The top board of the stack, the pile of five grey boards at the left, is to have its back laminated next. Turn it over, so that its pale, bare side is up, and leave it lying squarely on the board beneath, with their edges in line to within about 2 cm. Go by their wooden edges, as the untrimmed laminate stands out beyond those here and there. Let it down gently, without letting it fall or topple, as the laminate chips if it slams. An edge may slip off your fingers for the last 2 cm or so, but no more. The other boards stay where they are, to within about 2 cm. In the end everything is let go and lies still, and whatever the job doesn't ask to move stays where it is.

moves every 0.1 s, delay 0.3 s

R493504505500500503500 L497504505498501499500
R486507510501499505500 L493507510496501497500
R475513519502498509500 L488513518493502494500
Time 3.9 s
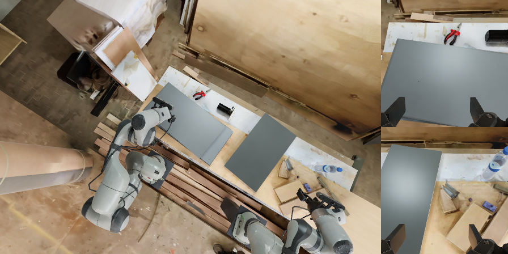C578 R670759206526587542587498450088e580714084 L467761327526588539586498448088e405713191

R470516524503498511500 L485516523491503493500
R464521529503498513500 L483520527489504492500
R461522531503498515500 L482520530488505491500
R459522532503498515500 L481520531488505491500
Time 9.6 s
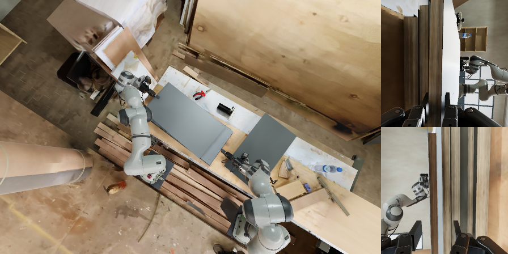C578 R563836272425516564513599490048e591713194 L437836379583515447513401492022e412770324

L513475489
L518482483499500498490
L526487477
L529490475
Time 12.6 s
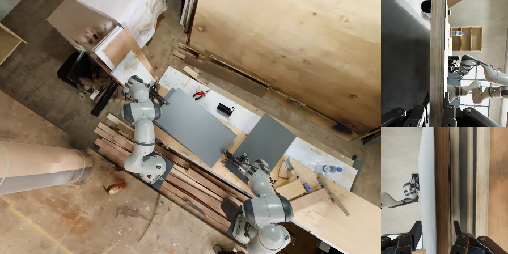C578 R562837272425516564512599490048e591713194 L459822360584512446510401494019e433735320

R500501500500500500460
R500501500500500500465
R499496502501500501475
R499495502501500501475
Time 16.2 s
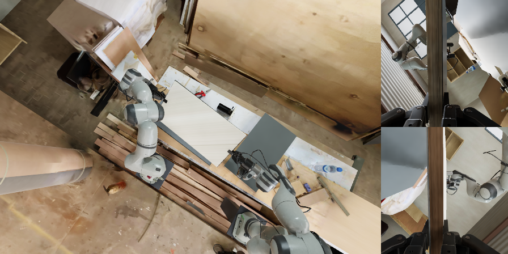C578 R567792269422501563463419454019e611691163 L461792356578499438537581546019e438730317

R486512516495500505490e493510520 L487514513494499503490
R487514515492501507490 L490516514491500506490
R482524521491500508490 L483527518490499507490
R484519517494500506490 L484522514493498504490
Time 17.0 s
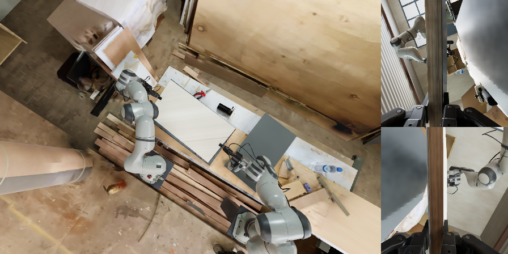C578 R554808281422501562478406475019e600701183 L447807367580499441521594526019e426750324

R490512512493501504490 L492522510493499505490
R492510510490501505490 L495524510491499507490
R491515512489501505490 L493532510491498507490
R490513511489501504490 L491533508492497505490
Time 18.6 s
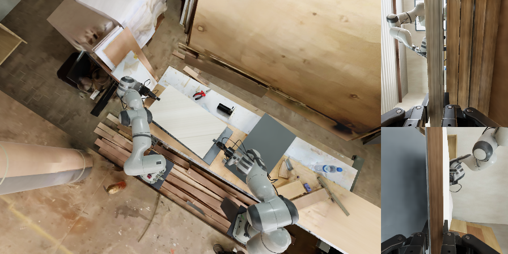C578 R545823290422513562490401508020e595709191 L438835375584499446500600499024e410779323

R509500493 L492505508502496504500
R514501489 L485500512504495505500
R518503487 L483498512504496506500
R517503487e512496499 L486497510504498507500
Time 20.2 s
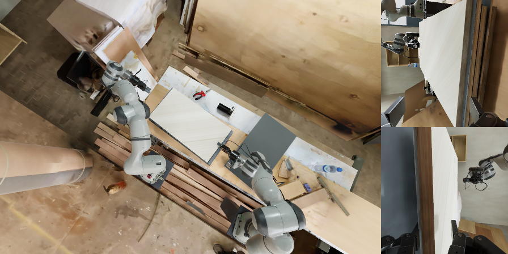C578 R554826283423521561483402513042e599705187 L425814384580534451471594518088e414750322

R500503500497500496500 L498494499502501503500
R500503500497500497500 L498497499502501502500
R500504501495500494500 L498498500
R499507501493500491500
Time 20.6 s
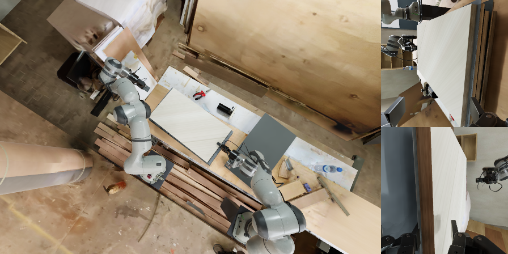C578 R554827283425530559477405519042e598703185 L424808384577540451466591522088e416744321

R499507501493500491500 L500504500
R499505501494500492500 L499504500
R500507501494500492500 L499503500
R500505501496500494500 L499502500
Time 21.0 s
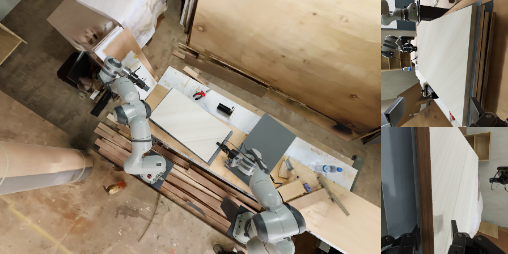C578 R553830283429541557468409526042e597702183 L424807383576542451465591523088e417743321

hold
hold
R502500501
hold
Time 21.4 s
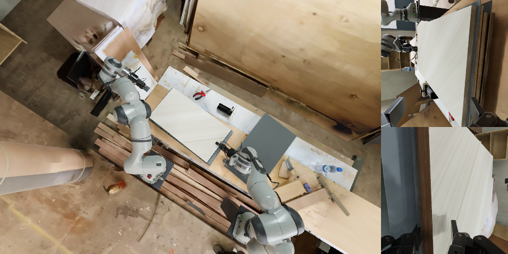C578 R553832283432551554460414532042e595702182 L424807383576542451465591523088e417743321

hold
hold
hold
hold
R502500498
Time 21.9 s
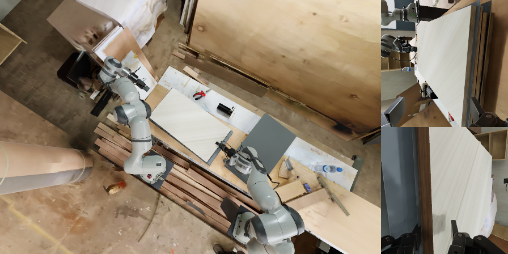C578 R553831284432550554461414531042e595702182 L424808383576542451465591523088e417743321

R504500497
R506500495
R506498495
R505498494
R505498494
R507499492
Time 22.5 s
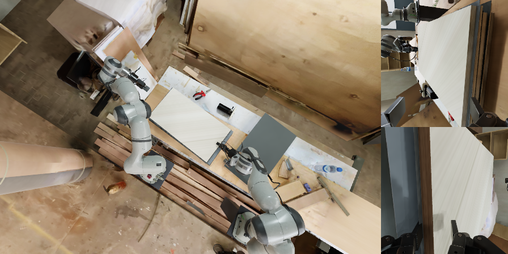C578 R555832283433551554460414531042e596701181 L424808383576542451465591523088e417743321

R510500490
R516504483
R518499482
R520484481499500500540
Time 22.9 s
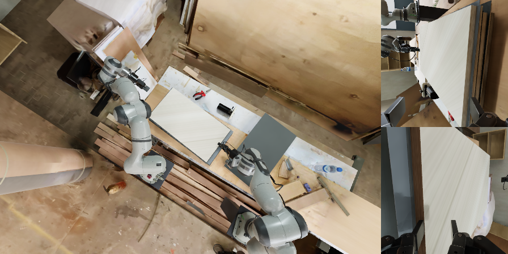C578 R557830281432549555461413530042e598700179 L424808383576542451465591523088e417743321

R519474480499499500540
R517466481498499500540
R515464483498500499533
R510471487498500499524
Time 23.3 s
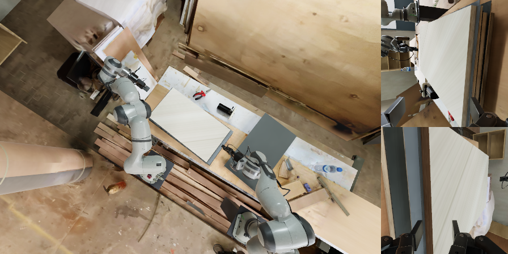C578 R564824276432549555461413530050e602696173 L424808383576542451465591523088e417743321

R507479489498500499515
R504496493498499499506
R502505496
R500509496
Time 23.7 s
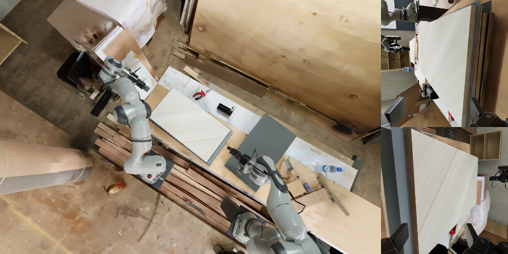C578 R569808272432549555462413530085e609689159 L424808383576542451465591523088e417743321

R500507497
R501505498
R501506497
R501505498
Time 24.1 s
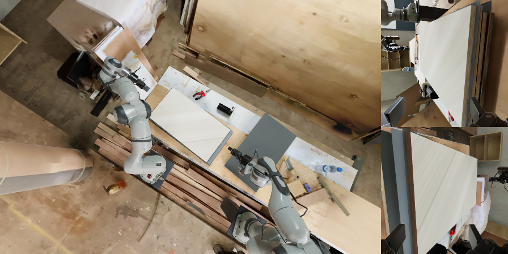C578 R570807271432549554461413531088e611688156 L424808383576542451465591523088e417743321

R500503499
hold
hold
hold
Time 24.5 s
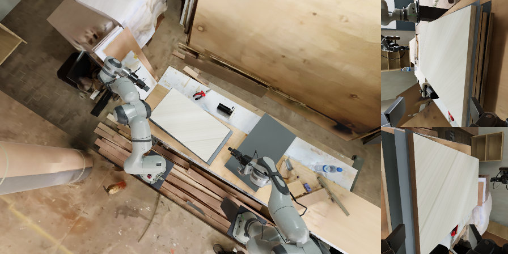C578 R570808271432550554461413531088e610689157 L424808383576542451465591523088e417743321

hold
hold
hold
hold
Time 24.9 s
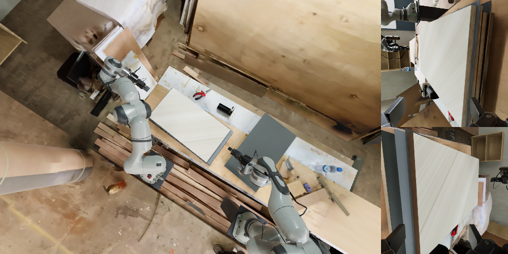C578 R570808271432550554461413531088e610689157 L424808383576542451465591523088e417743321

hold
hold
hold
hold
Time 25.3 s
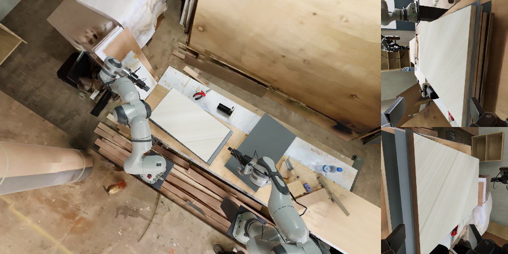C578 R570808271432550554461414531088e610689157 L424808383576542451465591523088e417743321

hold
hold
hold
hold
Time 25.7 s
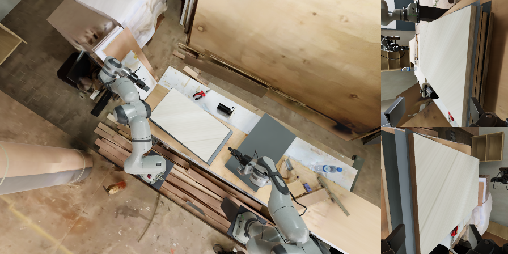C578 R570808271432550553461414531088e610689157 L424808383576542451465591523088e417743321

done
